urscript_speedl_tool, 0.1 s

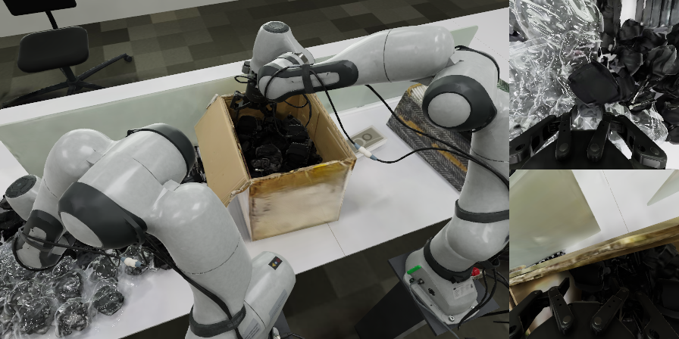R -12 741 825, -19 98 8, 98 20 -8, 89. L -525 932 422, 0 100 0, 94 0 33, 54. Camera 979, 0 78 63, 100 -1 0

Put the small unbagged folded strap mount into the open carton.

speedl(in_tool([-0.002, 0.000, 0.057, 0.00, 0.00, 0.00]), a=5) # right
rq_move(1) # right
speedl(in_tool([-0.005, 0.000, 0.052, 0.00, 0.00, 0.00]), a=5) # left
rq_move(99) # left
